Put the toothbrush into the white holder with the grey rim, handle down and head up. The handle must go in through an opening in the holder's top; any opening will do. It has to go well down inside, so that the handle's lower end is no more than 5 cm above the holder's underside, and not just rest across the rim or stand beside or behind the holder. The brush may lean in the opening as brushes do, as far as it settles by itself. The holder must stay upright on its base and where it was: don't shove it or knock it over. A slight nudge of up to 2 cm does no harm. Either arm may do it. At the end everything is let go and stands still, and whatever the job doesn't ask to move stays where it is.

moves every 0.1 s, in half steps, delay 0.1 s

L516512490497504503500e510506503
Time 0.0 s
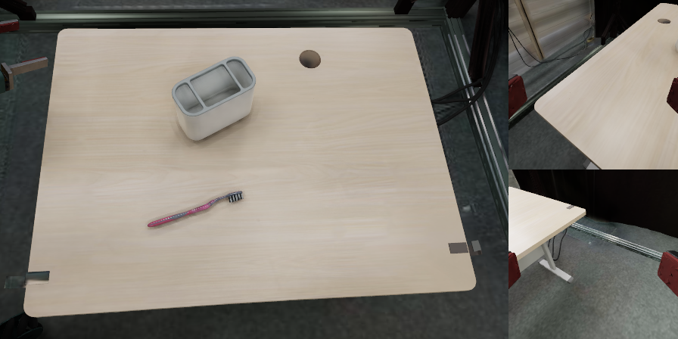C567 R537649198571538560563503423086e429625109 L414659369570538560564502423086e310641277

L569542459492512509500e543522511
L631568417490528518500e582538521
L682568374492544525500e617544532
L710542338501558530500e642540540
L710510313514570530500e654528545
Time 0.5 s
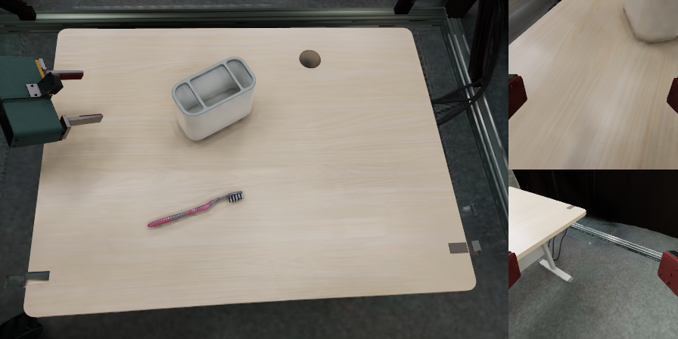C567 R537649198571538560564503423086e429625108 L444674347574555538540509409086e327647282

L684478313523574528500e649510544
L642460337530568523500e638496539
L597458375531554516500e607488529
L554468425521532510500e565490516
L523482473506512502500e527494505
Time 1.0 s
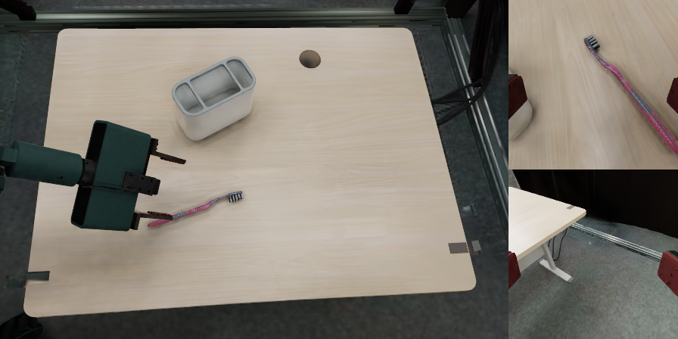C567 R537649198571538560563503423086e429625109 L481671306572569509479534408086e360650292

L509492492
L505496494
L504494493
L504494493
L505496494
L503498497
hold
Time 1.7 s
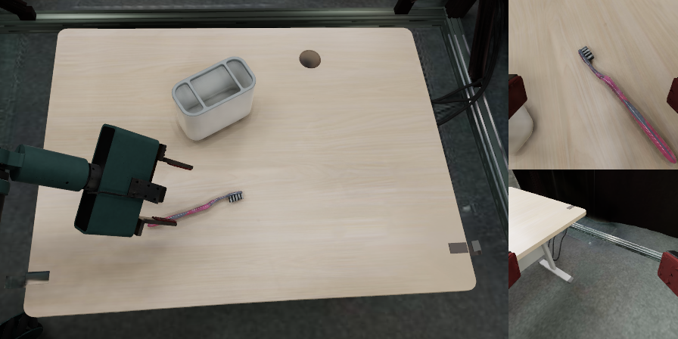C567 R537649198571538560563503423086e429625109 L482670305572569508476536410086e363649293

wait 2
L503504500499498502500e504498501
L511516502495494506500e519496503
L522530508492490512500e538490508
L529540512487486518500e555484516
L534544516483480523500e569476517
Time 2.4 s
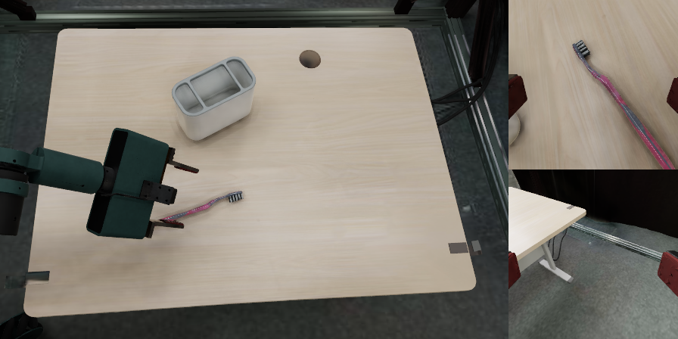C567 R537649198571538560563503423086e429625109 L486676306565576508480527406086e371646294

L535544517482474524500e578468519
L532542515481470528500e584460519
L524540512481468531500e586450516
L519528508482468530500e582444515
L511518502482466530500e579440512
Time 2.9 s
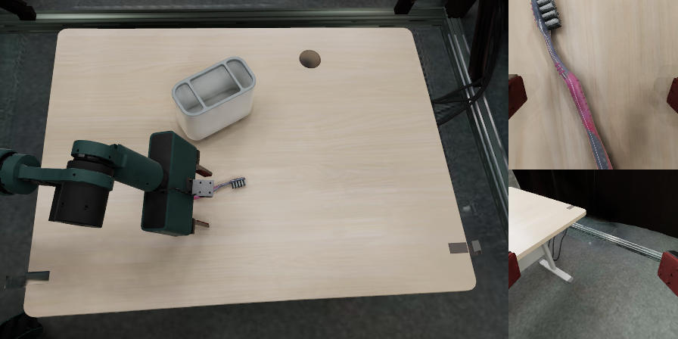C567 R537649198571538560563503423086e429625109 L492688309541591508502509400086e390637298

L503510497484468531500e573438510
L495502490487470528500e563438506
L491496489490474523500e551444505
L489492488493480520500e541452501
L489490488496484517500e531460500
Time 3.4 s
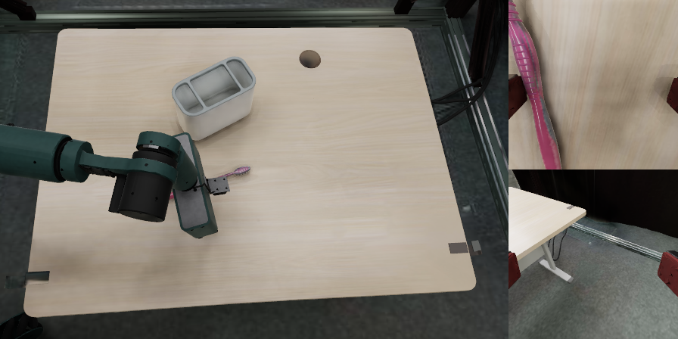C567 R537649198571538560563503423086e429625109 L491690306512599504531500405086e407622300

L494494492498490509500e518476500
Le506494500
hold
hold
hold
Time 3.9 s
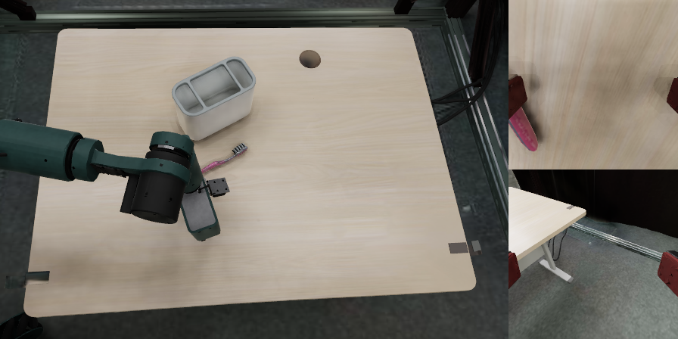C567 R537649198571538560563503423086e429625109 L490690305508600503535500406086e410618300

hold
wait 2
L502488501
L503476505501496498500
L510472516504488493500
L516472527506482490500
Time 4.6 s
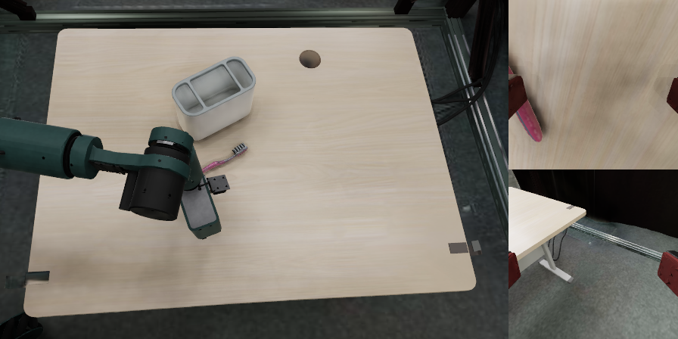C567 R537649198571538560563503423086e429625109 L491685306511599504539499408086e410618300

L510486516504490495500
L502498504
hold
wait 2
L515510523504490493500e497502503
L538524564510470482500e501498508
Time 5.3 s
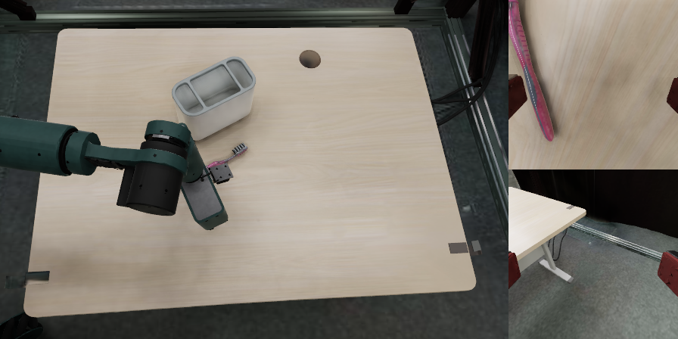C567 R537649198571538560563503423086e429625109 L493684310514599507545501411086e410618300

L537526571510468482500e502496510
L518510534505486491500e502498504
L505500507
hold
hold
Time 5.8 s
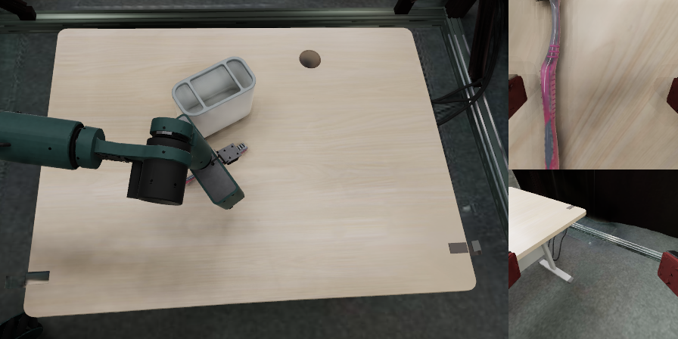C567 R537649198571538560563503423086e429625109 L498688320521597515559500419086e410618302

hold
L500504500
L499506502
L499506502
L500506500
L499508502
L499508502
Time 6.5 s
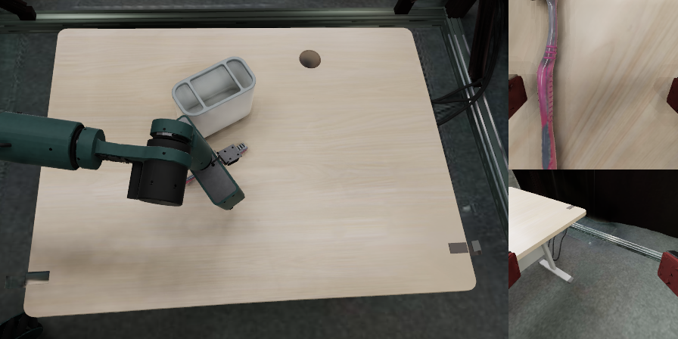C567 R537649198571538560563503423086e429625109 L498689320521597515559500419086e410618302

L500506500
L500506500
L499506502
L499506502
L500506500
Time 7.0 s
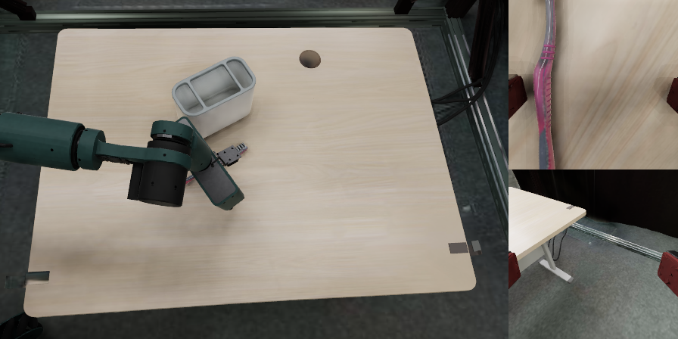C567 R537649198571538560563503423086e429625109 L498690320521597515559500419086e410618302

L500504500
L499504502
L500506500e502498489
L500506500e502496489
L500500500
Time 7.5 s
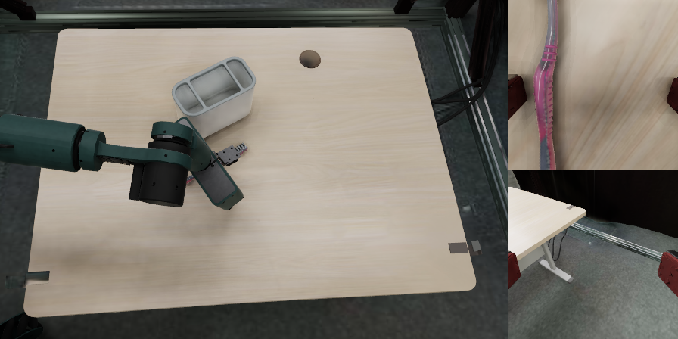C567 R537649198571538560563503423086e429625109 L498692321521596516559500419086e410618301

L500500500
hold
hold
L500500500500500500460
L500498500500502500460
L499498502500500500460
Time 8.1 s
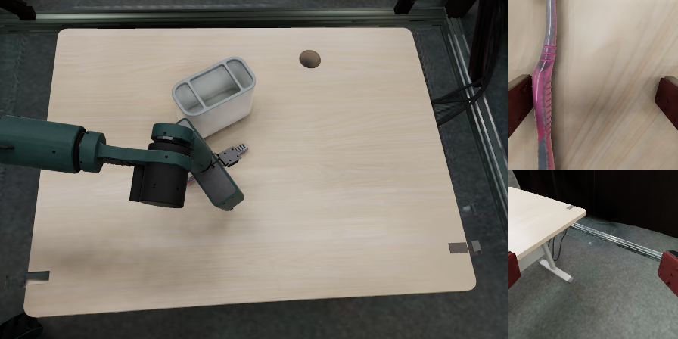C567 R537649198571538560563503423086e429625109 L498692320521596515558500419062e410618301

L499500502500500500460
L500500500500500500460
L500500500500500500478
L500498500500502500491
L500500500500500500491
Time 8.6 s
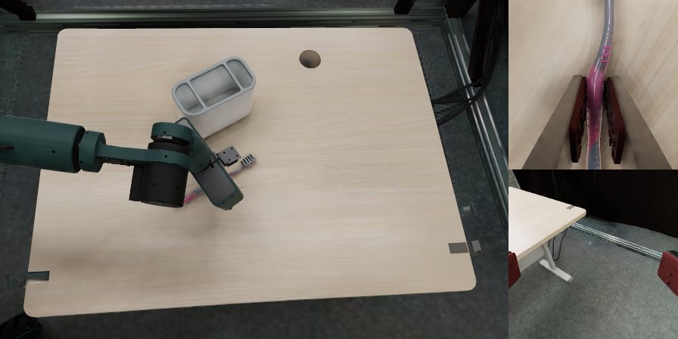C567 R537649198571538560563503423086e429625109 L498692320521596516558500419010e410618301

L500500500500500500491
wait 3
L505480494
L508460488
L505454497503500497491
L505452510505500491491
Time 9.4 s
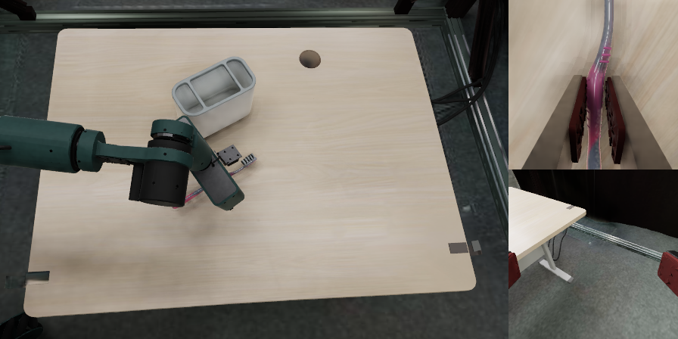C567 R537649198571538560563503423086e429625109 L499687319521596516559500419010e410618300

L505438522513500482491
L504424532519500474491
L502426538520500470491
L505430544520500470491e461540487
L507430551522500471491e466532494
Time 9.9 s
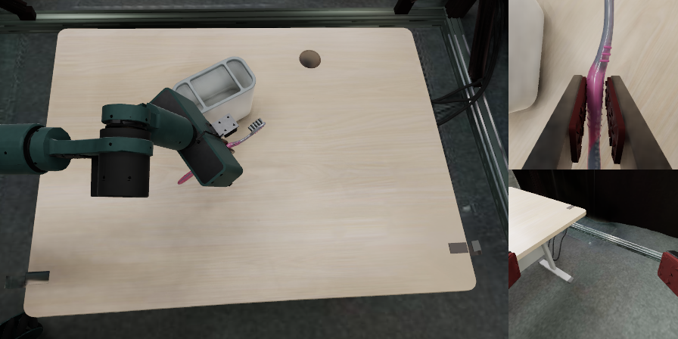C567 R537649198571538560563503423086e429625109 L501667327541586529559499419010e402627297

L506432555522500471491
L506436558522500471491
L508436562522500471491
L508438565522500471491
L508440567520500470491
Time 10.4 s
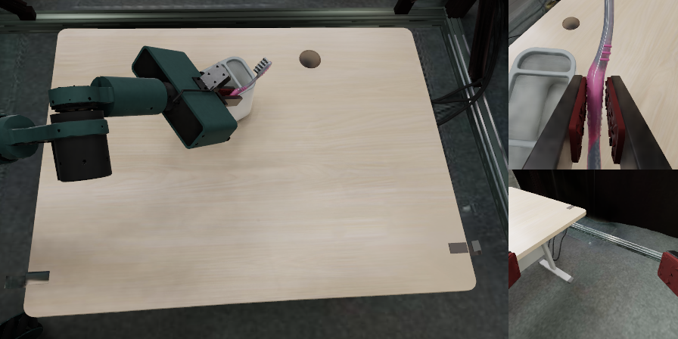C567 R537649198571538560563503423086e429625109 L504647345565560547558500419010e392635302

L508444570520500470491
L507446572522500471491
L506452563521500476491
L507460553517500477491
L504480529508500488491
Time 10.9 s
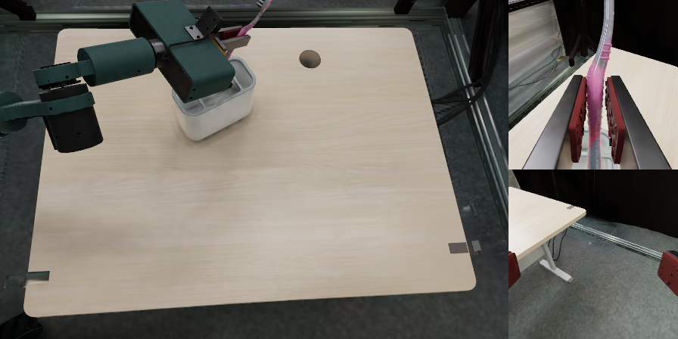C567 R537649198571538560563503423086e429625109 L506633362577532555558500419010e385639310

L499496507
hold
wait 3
L497516503501498498491e494504495
L489560507501494498491e477516483
L479608500e459524471
